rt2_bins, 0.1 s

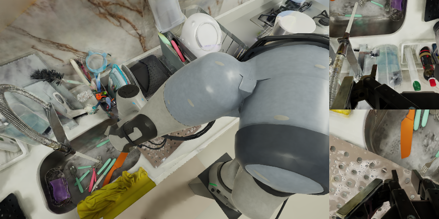R 404 -43 261, -4 21 -98, 84 53 7, 28. L 346 352 594, 48 2 -88, 2 100 3, 88. Camera 131 -47 1014, 36 -26 -90, -58 -81 0

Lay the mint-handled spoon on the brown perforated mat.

0 129 140 123 131 125 138 175 128 128 128 128 128 128 1
